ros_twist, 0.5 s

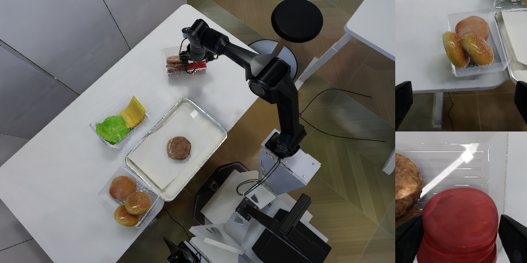R 489 -309 67, 18 -16 -97, -61 -80 2, 75. L 95 289 168, 80 3 -61, 0 -100 -6, 100. Camera 161 42 759, 16 -18 -97, -73 -68 1

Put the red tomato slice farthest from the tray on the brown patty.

right_twist: {linear: {x: 0.000, y: 0.000, z: 0.012}, angular: {x: 0.00, y: -0.02, z: 0.00}}
right_gripper: {position: 0.070}
left_twist: {linear: {x: 0.000, y: 0.000, z: 0.000}, angular: {x: 0.00, y: 0.00, z: 0.00}}
left_gripper: {position: 0.100}
